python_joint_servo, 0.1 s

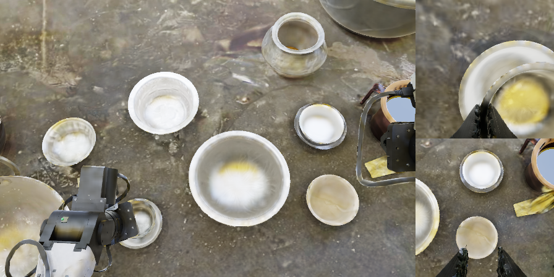R joints -14 77 99 -84 -7 -12, 273 -274 307, 49 0 -87, -1 -100 -1, 26. L joints -5 65 42 -53 -1 -21, 212 212 74, 23 0 -97, 25 -97 6, 8. Camera 57 34 825, 42 -2 -91, -5 -100 0
right.servo_j([-0.249, 1.336, 1.734, -1.470, -0.117, -0.210])
right.gripper.move(0.026)
left.servo_j([-0.093, 1.133, 0.730, -0.932, -0.020, -0.364])
left.gripper.move(0.008)

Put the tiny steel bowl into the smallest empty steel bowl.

left.servo_j([-0.114, 1.157, 0.722, -0.926, -0.091, -0.362])
left.gripper.move(0.000)
